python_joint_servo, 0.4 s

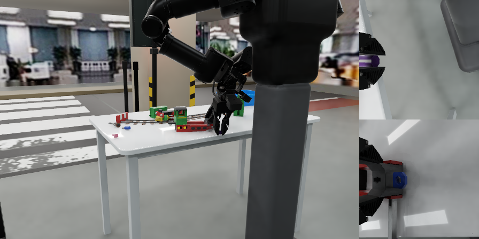R joints 111 -162 -70 -104 97 -35 28, 297 114 48, 17 49 -86, -95 31 -1, 48. L joints 108 130 36 -135 -79 12 -63, 163 150 26, 24 -8 -97, 30 95 -1, 17. Camera -729 828 344, 86 -46 -23, -47 -88 0
right.servo_j([1.937, -2.827, -1.229, -1.808, 1.688, -0.616, 0.489])
right.gripper.move(0.048)
left.servo_j([1.877, 2.270, 0.624, -2.364, -1.374, 0.209, -1.101])
left.gripper.move(0.017)

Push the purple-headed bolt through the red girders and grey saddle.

right.servo_j([1.937, -2.827, -1.229, -1.810, 1.686, -0.617, 0.481])
right.gripper.move(0.003)
left.servo_j([1.899, 2.262, 0.609, -2.375, -1.430, 0.231, -1.122])
left.gripper.move(0.000)
